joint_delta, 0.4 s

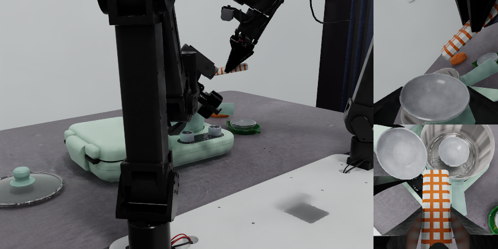R joints 35 77 80 -63 -4 -9, 261 -111 225, 35 33 -88, 70 -72 1, 33. L joints -50 87 27 60 -4 37, 285 -9 191, 70 -72 -2, -59 -56 -58, 77. Camera -440 593 361, 75 -61 -27, -63 -78 0

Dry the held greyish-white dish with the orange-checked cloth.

R500501503501499499488 L499501500504500496488
